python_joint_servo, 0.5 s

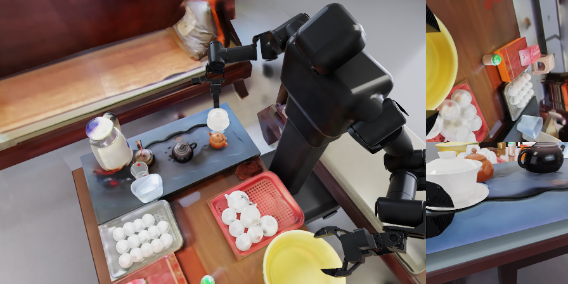R joints 18 -35 -25 -88 -28 81 71, 234 -373 70, 29 79 -54, -18 -51 -84, 6. L joints 38 9 58 -140 7 41 -69, 262 434 273, 76 -32 -57, -39 -92 -1, 94. Camera 636 484 1223, -22 -50 -83, -91 41 0
right.servo_j([0.311, -0.618, -0.429, -1.533, -0.490, 1.405, 1.244])
right.gripper.move(0.006)
left.servo_j([0.665, 0.162, 1.009, -2.450, 0.123, 0.712, -1.205])
left.gripper.move(0.094)

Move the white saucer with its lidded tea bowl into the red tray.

right.servo_j([0.266, -0.680, -0.310, -1.308, -0.512, 1.219, 1.467])
right.gripper.move(0.000)
